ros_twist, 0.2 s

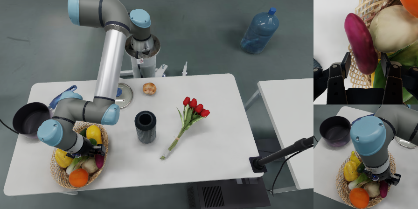R 755 148 80, -12 24 -96, 42 -87 -26, 52. Camera 855 470 960, -44 -18 -88, -40 91 1

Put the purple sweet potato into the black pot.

twist: {linear: {x: -0.002, y: 0.004, z: -0.018}, angular: {x: 0.00, y: 0.00, z: 0.00}}
gripper: {position: 0.048}
